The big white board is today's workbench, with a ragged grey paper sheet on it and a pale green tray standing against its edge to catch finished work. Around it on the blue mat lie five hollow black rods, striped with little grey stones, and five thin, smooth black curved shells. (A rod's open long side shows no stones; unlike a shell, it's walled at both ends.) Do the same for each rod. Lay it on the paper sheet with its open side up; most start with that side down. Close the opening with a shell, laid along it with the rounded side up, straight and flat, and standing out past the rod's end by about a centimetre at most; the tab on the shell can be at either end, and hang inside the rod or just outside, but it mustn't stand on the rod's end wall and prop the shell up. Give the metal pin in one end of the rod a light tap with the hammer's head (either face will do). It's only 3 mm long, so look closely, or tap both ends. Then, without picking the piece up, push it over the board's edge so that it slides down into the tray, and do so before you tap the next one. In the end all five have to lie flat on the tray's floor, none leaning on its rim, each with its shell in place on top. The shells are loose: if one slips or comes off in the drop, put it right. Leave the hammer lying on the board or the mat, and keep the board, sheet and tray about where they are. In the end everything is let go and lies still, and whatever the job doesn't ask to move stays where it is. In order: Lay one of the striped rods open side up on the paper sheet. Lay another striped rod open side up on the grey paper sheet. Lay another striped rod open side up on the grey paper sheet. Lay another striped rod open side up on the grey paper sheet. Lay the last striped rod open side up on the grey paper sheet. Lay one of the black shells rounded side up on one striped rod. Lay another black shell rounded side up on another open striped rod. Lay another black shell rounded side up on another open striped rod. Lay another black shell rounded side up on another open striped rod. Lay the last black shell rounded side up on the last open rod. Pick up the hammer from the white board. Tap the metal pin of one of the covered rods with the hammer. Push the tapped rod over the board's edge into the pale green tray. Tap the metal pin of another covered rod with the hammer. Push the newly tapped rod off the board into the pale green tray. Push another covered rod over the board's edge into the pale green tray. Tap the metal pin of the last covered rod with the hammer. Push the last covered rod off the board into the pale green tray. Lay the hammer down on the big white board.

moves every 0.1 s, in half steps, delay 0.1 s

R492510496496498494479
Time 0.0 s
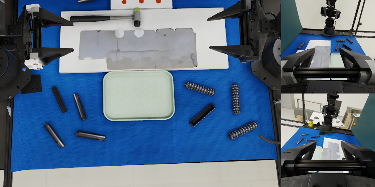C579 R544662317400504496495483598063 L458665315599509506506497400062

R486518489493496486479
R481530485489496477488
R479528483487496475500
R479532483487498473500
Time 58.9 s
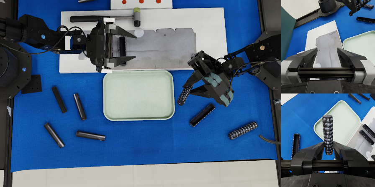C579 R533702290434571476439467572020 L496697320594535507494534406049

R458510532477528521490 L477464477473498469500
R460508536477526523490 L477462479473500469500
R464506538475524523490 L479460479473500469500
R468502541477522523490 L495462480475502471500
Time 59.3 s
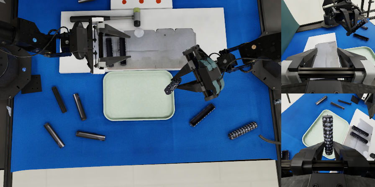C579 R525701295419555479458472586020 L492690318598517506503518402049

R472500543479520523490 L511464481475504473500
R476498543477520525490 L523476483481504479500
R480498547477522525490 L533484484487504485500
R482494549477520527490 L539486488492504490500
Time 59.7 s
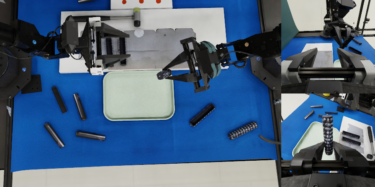C579 R518698302409537483474479594020 L493685317600504505505503400049

R486492549475520527490 L539490488496504492500
R482484551475520529490 L534496496
R478478549477518529490 L532498502500500498500
R472484543481514523490 L530500501
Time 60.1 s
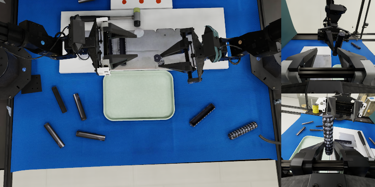C579 R514693310402516490488491599020 L498684316600501504504500400049

R466490536485512519490 L526498499
R463494528489508514490 L518498497
R461498522492508510490 L514498499
R463504516494506504490 L508498496
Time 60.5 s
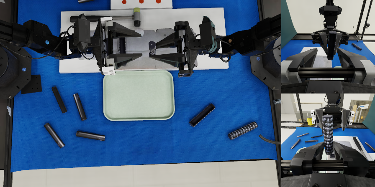C579 R508690315400502495495499600020 L501684317600501505505499400049

R467506510 L506498494
R480508509 L506498494
R482508507 L506496494
R482508505 L506496494
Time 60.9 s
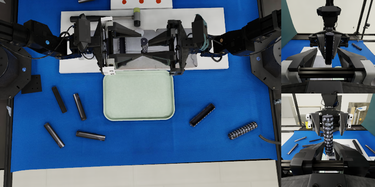C579 R503689316400499497497501600020 L501684317600501505505499400049

R486512505 L506498494
R486512505500502498490 L506498492
R484510503 L506494494
R490508504 L506496492
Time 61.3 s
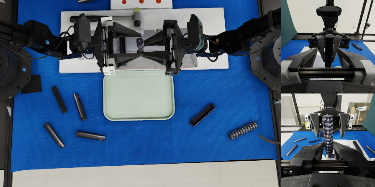C579 R500689317400499497497501600020 L501684317600501506506499400049

R494506502 L506498494
R498508502 L506498494
R500510498 L506498494
R502512496502498496490 L506496494
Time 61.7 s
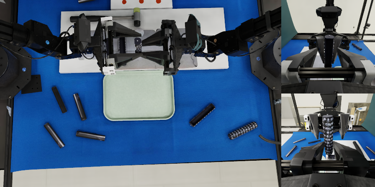C579 R499689317400499497497501600020 L501684317600501506506499400049

R502510496 L506498494
R502510498 L506496494
R502510500 L506498494
R502510500 L506496492
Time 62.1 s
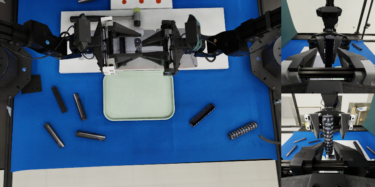C579 R499690316400499496496501600020 L501684317600501506506499400049

R502510498 L506496494
R502510500 L504498494
R504512500 L506496494
R502510500 L506496492
R504510500 L506496492
R502510500 L504498492
R502510500 L506498492
R504510502 L506498494
R504510500 L506496494
R502510502 L506496494
R502510500 L504498494
R502510502 L506498492
R502510502 L506498492
R502510502 L506498494
R502508500 L506498494
R502506500 L506498492
R502506500 L504496492
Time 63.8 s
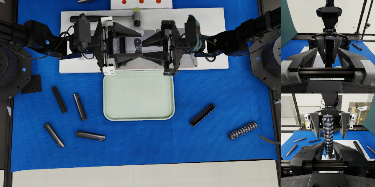C579 R499690316400500496496501600020 L501684317600501506506499400049

R502508502 L506498494
R504508500 L506498494
R502508500 L506498494
R502506500 L506496492
R502506500 L507498488502504498460
R502506500 L509496486502504496460
R502506500 L509498488502502496474
R502506496 L506498490502502498492
